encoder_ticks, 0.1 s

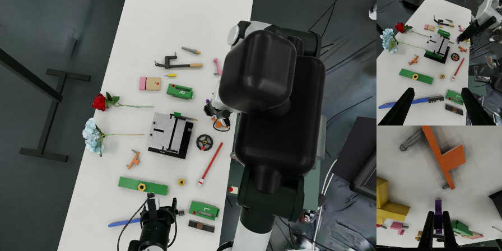R joints -37 -41 79 -115 -10 88 -137, 157 -155 50, 19 -17 -97, 68 73 0, 14. L joints -9 54 30 -104 99 101 150, 274 329 321, 10 -66 -75, -94 -30 14, 88. Camera 198 234 1250, 5 -22 -97, -98 -22 0
1631,1585,2948,744,1931,3048,487,14,1950,2666,2389,860,3175,3192,3752,88

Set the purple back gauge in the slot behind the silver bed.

1627,1573,2941,699,1921,3082,488,0,1950,2666,2389,860,3175,3192,3752,88
